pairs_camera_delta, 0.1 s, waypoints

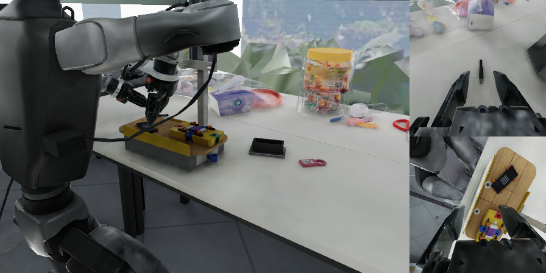R -110 -50 749, -24 81 53, 21 -49 85, 60. L -184 -106 1059, 81 40 42, 28 36 -89, 42. Camera 359, 0 -92 -38

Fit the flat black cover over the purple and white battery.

R: position x=-25 y=+3 z=+7 rotation rx=-0.7 ry=-4.4 rz=-14.0 grip=+13 | L: position x=+0 y=+0 z=+0 grip=+1
